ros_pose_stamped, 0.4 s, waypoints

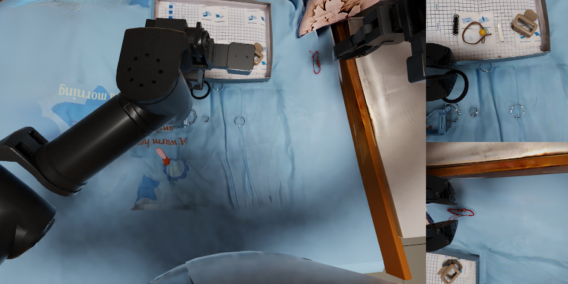R 483 -346 188, 18 4 -98, -5 100 4, 23. L 463 8 126, 24 -21 -95, -94 17 -28, 5. Camera 157 41 680, 24 -9 -97, -7 -99 8
right_pose: {position: {x: 0.4826, y: -0.3464, z: 0.1881}, orientation: {x: -0.023, y: 0.995, z: 0.020, w: 0.090}}
right_gripper: {position: 0.0229}
left_pose: {position: {x: 0.4632, y: 0.0081, z: 0.1264}, orientation: {x: -0.622, y: 0.765, z: -0.161, w: 0.026}}
left_gripper: {position: 0.0052}

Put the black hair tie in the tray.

right_pose: {position: {x: 0.4825, y: -0.3465, z: 0.1883}, orientation: {x: -0.023, y: 0.995, z: 0.021, w: 0.091}}
right_gripper: {position: 0.0231}
left_pose: {position: {x: 0.5509, y: 0.0322, z: 0.1116}, orientation: {x: -0.496, y: 0.855, z: -0.120, w: 0.098}}
left_gripper: {position: 0.0000}
